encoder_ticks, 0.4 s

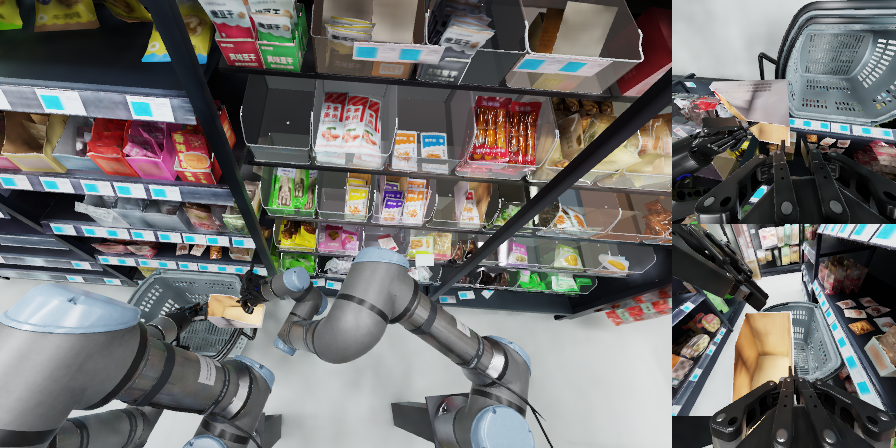R joints -30 -152 -93 20 111 -12, 427 354 592, 1 75 -66, 99 -12 -12, 2. L joints -24 -109 -154 -2 52 -113, 395 459 665, 58 -20 -79, 11 98 -17, 28. Camera 110 67 1629, 52 -8 -85, -8 -100 4
1705,315,991,2271,3316,1915,2,1774,803,294,2020,2641,763,28

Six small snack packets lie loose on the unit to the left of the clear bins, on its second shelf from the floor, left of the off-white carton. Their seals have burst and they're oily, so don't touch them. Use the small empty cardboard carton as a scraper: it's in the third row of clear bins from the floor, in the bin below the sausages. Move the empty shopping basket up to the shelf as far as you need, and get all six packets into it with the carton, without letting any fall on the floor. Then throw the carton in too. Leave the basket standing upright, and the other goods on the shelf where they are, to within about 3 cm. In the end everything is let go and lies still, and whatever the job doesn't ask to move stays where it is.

1705,315,991,2271,3316,1915,0,1718,651,319,2180,2642,693,28
